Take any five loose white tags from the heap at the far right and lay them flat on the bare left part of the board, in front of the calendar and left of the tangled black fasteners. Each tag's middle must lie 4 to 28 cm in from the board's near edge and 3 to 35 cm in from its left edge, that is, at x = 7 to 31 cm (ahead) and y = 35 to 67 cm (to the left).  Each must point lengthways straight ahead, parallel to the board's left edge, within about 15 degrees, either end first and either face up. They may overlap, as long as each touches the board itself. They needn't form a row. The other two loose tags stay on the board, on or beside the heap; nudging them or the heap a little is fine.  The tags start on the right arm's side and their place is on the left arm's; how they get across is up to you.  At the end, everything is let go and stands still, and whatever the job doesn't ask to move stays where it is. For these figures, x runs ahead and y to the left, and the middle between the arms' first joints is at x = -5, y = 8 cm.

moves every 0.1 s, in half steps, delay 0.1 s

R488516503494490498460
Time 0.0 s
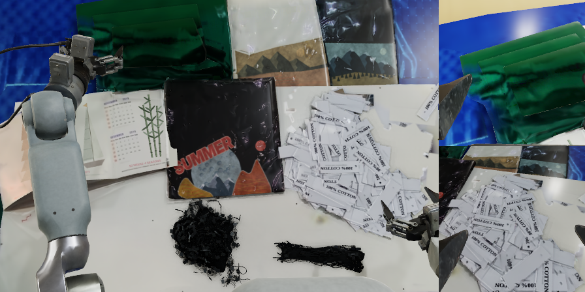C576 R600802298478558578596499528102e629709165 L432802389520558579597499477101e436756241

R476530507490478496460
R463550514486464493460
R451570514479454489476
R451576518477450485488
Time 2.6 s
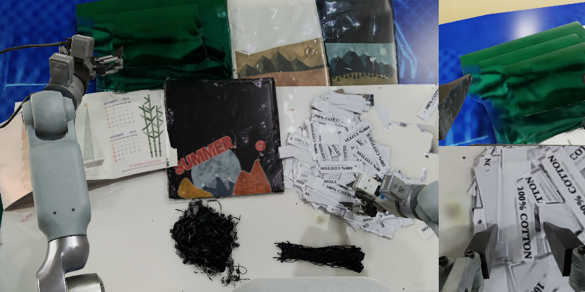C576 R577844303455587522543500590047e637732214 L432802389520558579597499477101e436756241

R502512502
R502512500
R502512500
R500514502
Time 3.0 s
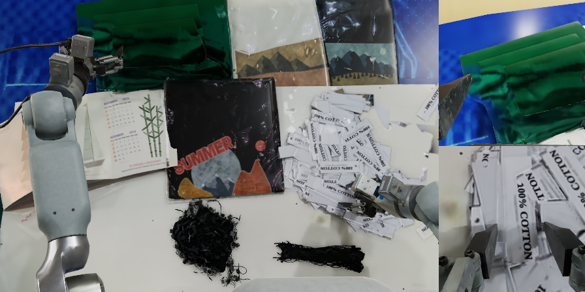C576 R578846303455586522543500590047e636733215 L432802389520558579597499477101e436756241

R500512502
R500500500
R500500500500500500500
hold
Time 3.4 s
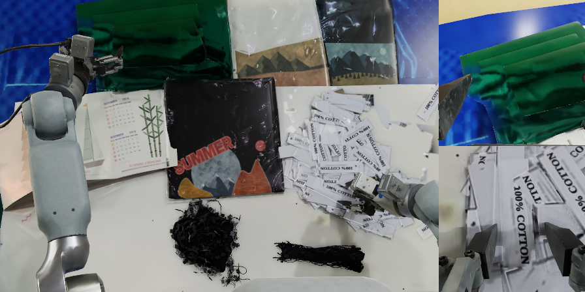C576 R577846304454586522543499590047e636734215 L432802389520558579597499477101e436756241

hold
hold
hold
R500502498500500500478 L519498477498510500460
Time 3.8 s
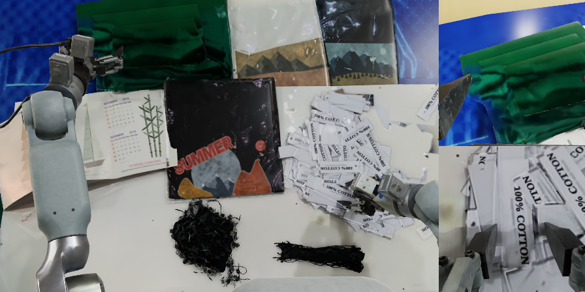C576 R577846304454586522543499590047e636734215 L432802389520558579597499477101e435756240

R500502500500500500478 L536496454496520500460
R502502500500500500485 L556502417494538504465
R504502500 L573506392492550506484
R502488500 L574518380492554506494
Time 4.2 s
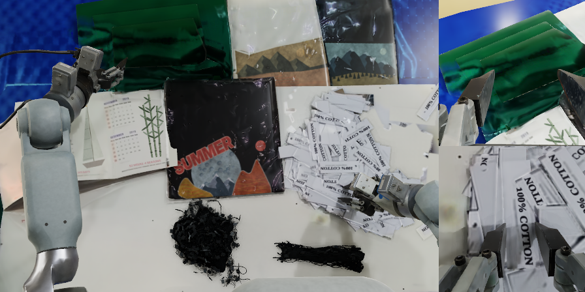C576 R577846304454586522542500591030e636733215 L441801377534561571591499458059e429755234

R500474500 L578522380492556506500
R478454495500500500506 L572532376492556508500
R459440490500498500500 L572532378494556508500
R433440483502490502500 L572538378494554508500
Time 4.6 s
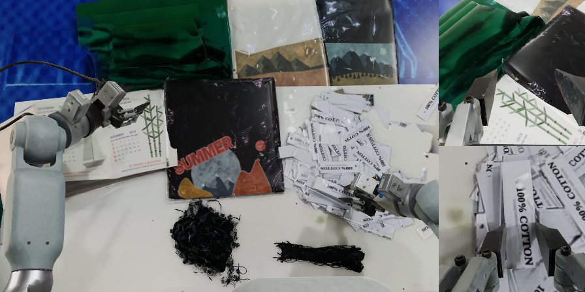C576 R574839302455587521543500590030e637731214 L459806350558567546562500422056e416749225

R419446480502484502500 L574538380494554508500
R409460474500482500500 L579540382494556510500
R405466478500482500500 L579540386496556510500
R401470479500482502500 L585538392498556510500
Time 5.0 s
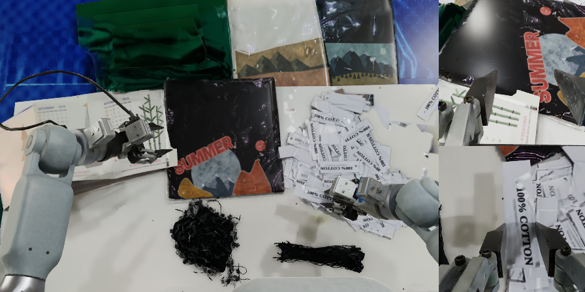C576 R560832298454587517534500594030e638731215 L472814328566572522532500405056e411746224

R401476479502482502500 L587538396498556510500
R401482481502482502500 L595536401500552508500
R399484481500482502500 L602536407500546506500e507504530
R413486490500484502500 L604530421500528502500e511508514
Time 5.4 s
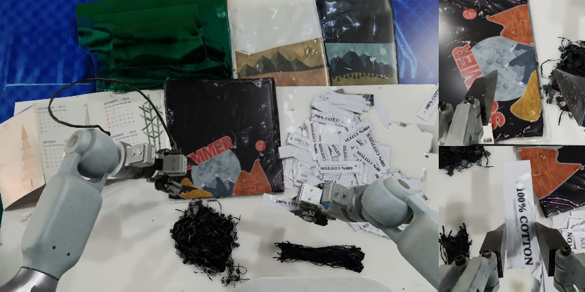C576 R539828293452587510520500598030e632737220 L493823305564577494491500400056e413747227

R424490494500486502500 L597526437500510500500
R448494500500492500500 L584520454
R462496502 L571514467
R484498503 L545508486
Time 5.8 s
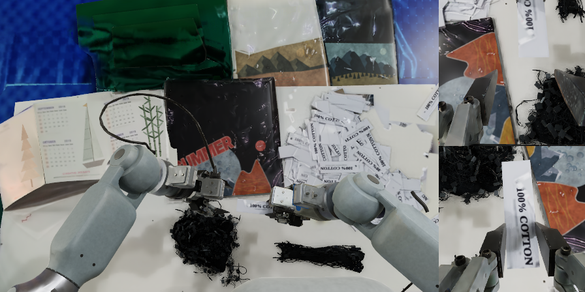C576 R527827292451587507514500599030e627742225 L509828296563577491486500401056e417749227

R494500500 L534504490
L516502495
Re496504492 L508500498
Re496504492
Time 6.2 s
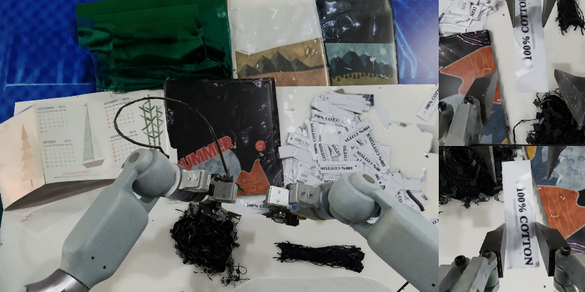C576 R526827293451587507513500599030e626743225 L514828295564577491486500401056e419751227

hold
hold
hold
hold
L502502498502500500470
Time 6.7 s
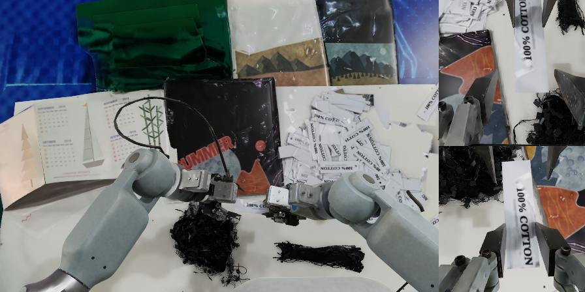C576 R526827293451587507514500599030e626743225 L514828295564577491486500401056e419751227

L502504498502500500470
L502502494500502500479
R498498496 L500500500500500500494
R498498496
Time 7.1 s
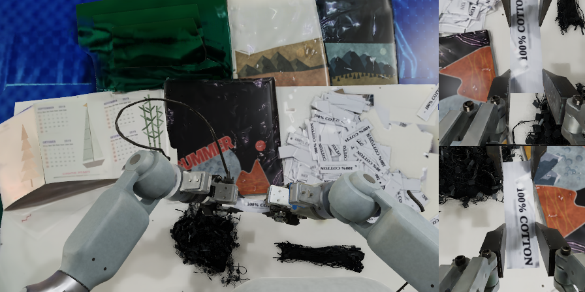C576 R526827293451587507514500599030e626743224 L514829294563577491486501401030e419751227

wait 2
L500500502500500500506
R498500498500500500518
R500500498500500500518
R512496501500500500513 L476498503500498500500
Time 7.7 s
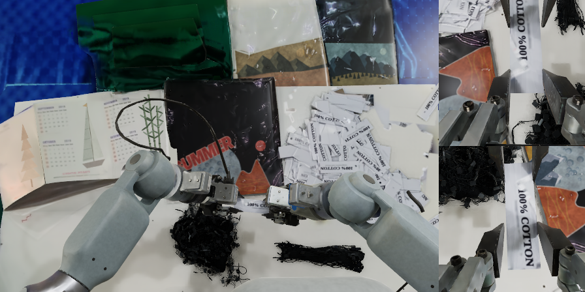C576 R526827292450587507513500599044e626743224 L514828294564577491486501401030e418750226

R528490505 L452496504500496500500
R555488515 L406496500500474502500
R571488523502498498500 L381494492500452502500
R584496530 L365500478498446502500
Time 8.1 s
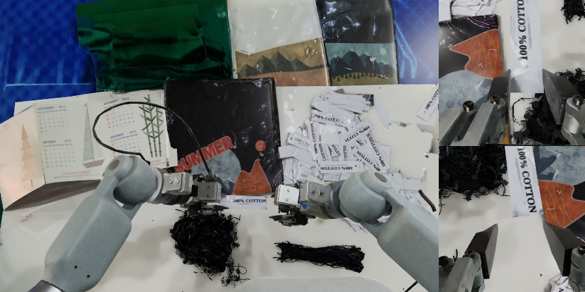C576 R532825293450586506512500599047e629740224 L502827296564576501500501400030e413746219

R582500538502498498500e522476501 L373498472498446500500
R582506542502498498500e516482505 L371500472498444502500
R582508546502498498500 L372500468498446502500
R582512544500498498500 L372502466498446502500
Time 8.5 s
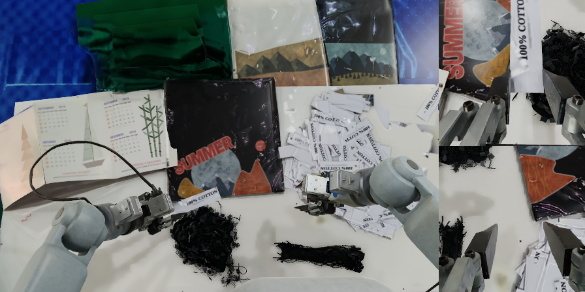C576 R547824299449586505509500600047e634735224 L475827293559576526540501408030e405735194

R582514548500498498500 L370506464498444502500
R580518548500498498500 L372506464498444500500
R580520550502498496500 L372508464500444500500
R578522548502498498500 L370510466500444502500
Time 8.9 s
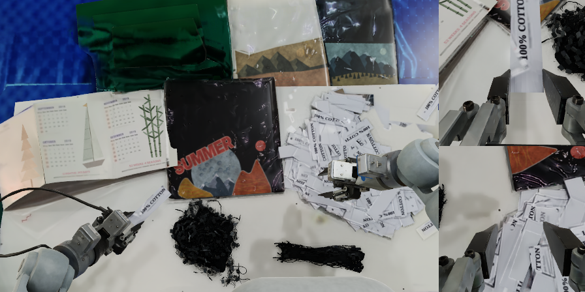C576 R561827307449586503505500600047e636733228 L449827287543576548573501432030e409726174

R576526546500498498500 L372516462498444500500
R574532547500498498500 L372518464498444500500
R570536547 L370522462498444502500
R562542537500500496500 L374530462498444502500
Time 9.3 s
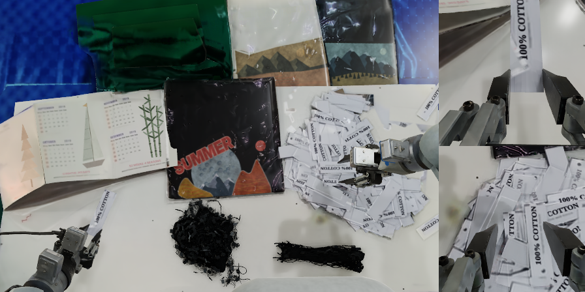C576 R575832315449586501502499600047e635733234 L423830281521576561594501467030e421724161

R549542530 L376534462498444500500
R529534519 L388544467498458500500
R519528511500500498500 L399552473500474500500
R510516506 L427554481500488500500
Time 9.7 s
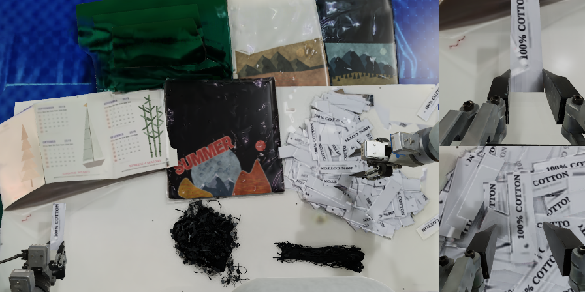C576 R582839319450586500500500600047e632735239 L397839274498576564600501502030e431729159

R506506504 L455558482
R506502504 L480542493
R506502504 L494530496
R506502504 L500514500
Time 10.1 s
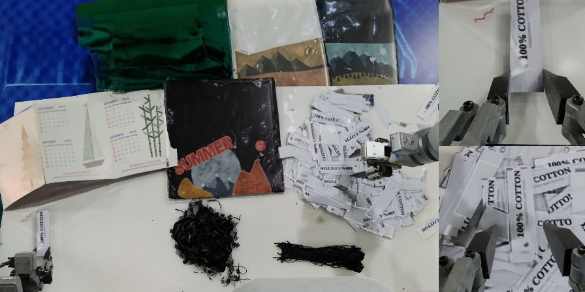C576 R582840319450586500500500600047e631735240 L391847272497577564600501504030e430733163

R506502504 L502504502
R504502504
R502500502
hold
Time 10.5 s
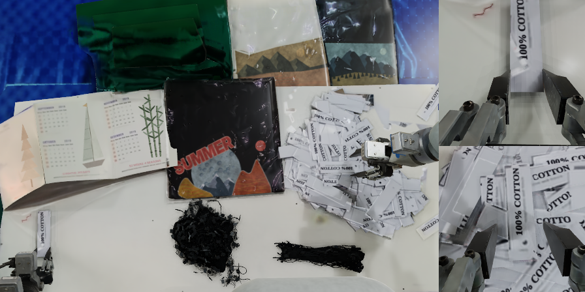C576 R583840320450587501501500600047e631735240 L391848272497577564600501504030e430734164

hold
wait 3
R500510500 L500500500500500500514
R500518500 L500500500500500500514
R500522500 L500500500500500500511
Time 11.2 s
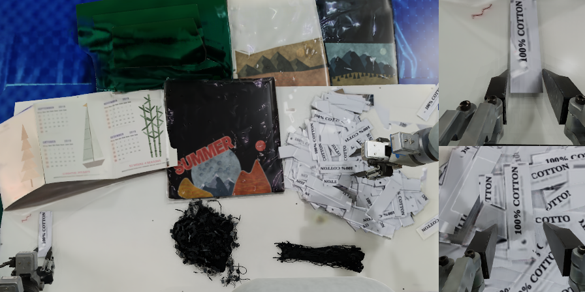C576 R583842320450587501501499600047e630736240 L392848272497577564600501504040e430734164

R500522502
R500518502
R500512500
R500506500
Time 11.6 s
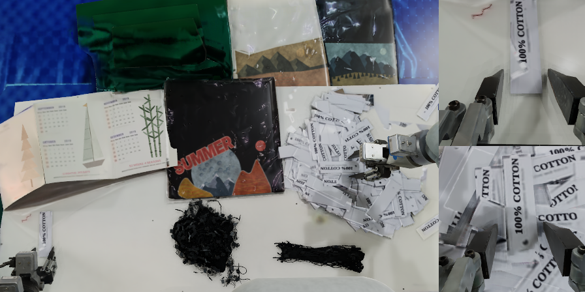C576 R583845320450587501501500600047e629737241 L392848272497577564600501504043e430734164

hold
hold
hold
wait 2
R500500500500500500478 L506474502500500500512
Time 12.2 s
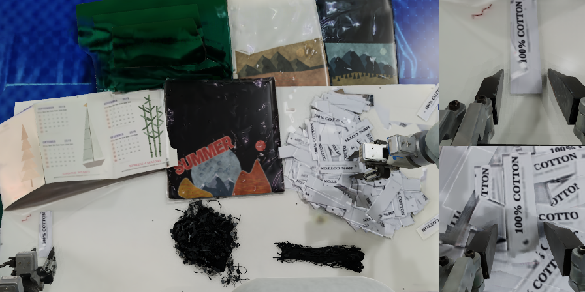C576 R583846320450587501501500600047e629737242 L392848272497577564600501504043e430733163

R500500500500500500478 L510446504500500500512
R500500500500500500485 L539422514502518500508
L569414521502536500500
R498488500 L587428528500548502500
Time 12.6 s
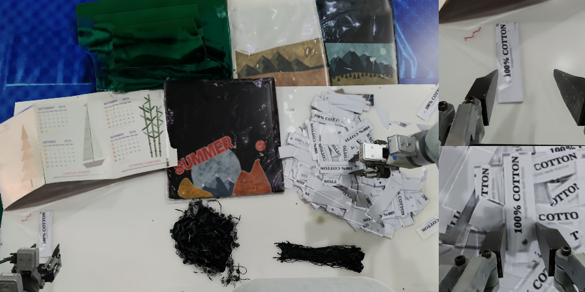C576 R583846320450587501501500600030e629737241 L398837274504577564600500494055e428728160

R496476498 L597448529500554502500
R481460489500500502506 L607464529500556500500
R469450479 L607472527500554500500
R448452468 L609480527500554498500
